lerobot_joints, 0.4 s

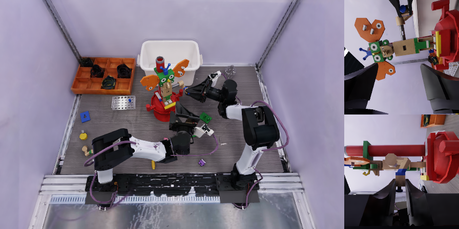R joints 8 105 50 54 -56 90, 388 -81 213, 42 91 1, 0 1 -100, 18. L joints -74 106 53 57 -71 107, 272 -18 235, 100 -6 2, 3 22 -97, 86. Camera -171 7 968, 49 -1 -87, -1 -100 0
{"right_j1.pos": 7.9, "right_j2.pos": 104.7, "right_j3.pos": 50.3, "right_j4.pos": 54.0, "right_j5.pos": -56.2, "right_j6.pos": 89.8, "right_grip.pos": 21, "left_j1.pos": -74.3, "left_j2.pos": 105.7, "left_j3.pos": 53.1, "left_j4.pos": 56.6, "left_j5.pos": -70.5, "left_j6.pos": 107.4, "left_grip.pos": 99}

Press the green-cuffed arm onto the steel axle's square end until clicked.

{"right_j1.pos": 8.3, "right_j2.pos": 104.7, "right_j3.pos": 50.0, "right_j4.pos": 54.4, "right_j5.pos": -56.1, "right_j6.pos": 89.5, "right_grip.pos": 0, "left_j1.pos": -74.3, "left_j2.pos": 105.7, "left_j3.pos": 53.1, "left_j4.pos": 56.6, "left_j5.pos": -70.5, "left_j6.pos": 107.4, "left_grip.pos": 100}
